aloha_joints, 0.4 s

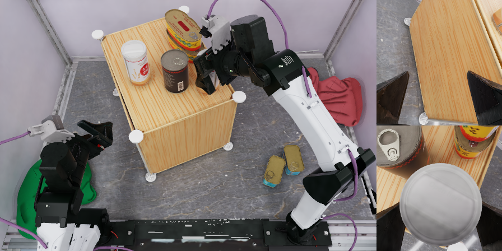R joints 33 97 117 -53 -12 -7, 357 -35 361, 57 62 -54, 73 -69 -1, 84. L joints -2 22 35 -24 -3 -35, 237 286 260, 98 2 -20, 13 -82 56, 84. Camera -156 1 961, 50 3 -86, 1 -100 -3
[-0.037, 0.383, 0.612, -0.423, -0.046, -0.607, 1.00, 0.583, 1.698, 2.046, -0.933, -0.203, -0.119, 1.00]

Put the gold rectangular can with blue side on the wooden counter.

[-0.388, 0.584, 0.946, -0.612, -0.261, -0.597, 1.00, 0.565, 1.543, 1.938, -0.911, -0.205, -0.117, 1.00]
